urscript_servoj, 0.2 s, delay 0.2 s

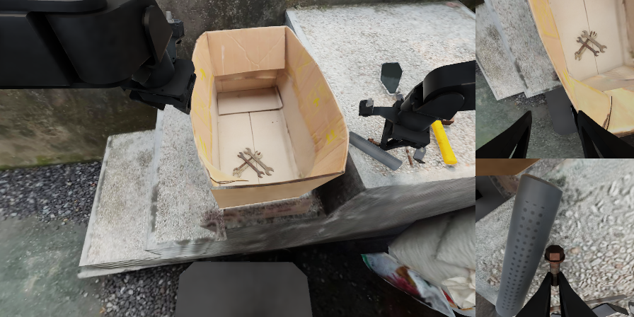R joints -82 59 111 -92 -69 27 58, 504 -330 13, 0 0 -100, 92 -39 0, 8. L joints 84 -38 -93 123 92 73 -68, 507 147 139, 19 -3 -98, -21 -98 -1, 49. Torso joints 13. Base. Camera 218 25 437, 50 0 -86, 0 -100 0
servoj([-1.4289, 1.0224, 1.9432, -1.6081, -1.1962, 0.4741, 1.0169]) # right
rq_move(234) # right
servoj([1.4667, -0.6615, -1.6316, 2.1393, 1.6060, 1.2710, -1.1940]) # left
rq_move(129) # left
set_torso([0.013])
set_base([0.000, 0.000, 0.0000])

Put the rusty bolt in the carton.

servoj([-1.5401, 1.0592, 1.9321, -1.6704, -1.3193, 0.4627, 1.1780]) # right
rq_move(255) # right
